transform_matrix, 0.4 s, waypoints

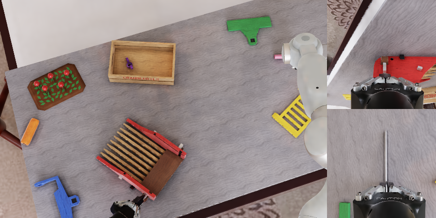R 694 -585 100, 34 -30 -89, -90 18 -40, 5. L 350 28 152, 46 -58 -67, 78 62 0, 0. Camera 164 15 1458, 32 -8 -95, -25 -97 0
right matrix: -0.277 -0.900 0.338 0.694 -0.938 0.177 -0.298 -0.585 0.209 -0.399 -0.893 0.100; gripper: 0.005
left matrix: -0.419 0.782 0.461 0.350 0.525 0.623 -0.580 0.028 -0.741 -0.001 -0.672 0.152; gripper: 0.000

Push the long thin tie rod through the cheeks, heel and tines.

right matrix: -0.279 -0.898 0.341 0.695 -0.937 0.177 -0.302 -0.586 0.211 -0.403 -0.890 0.145; gripper: 0.000
left matrix: -0.434 0.778 0.454 0.348 0.535 0.628 -0.564 0.034 -0.724 -0.002 -0.689 0.145
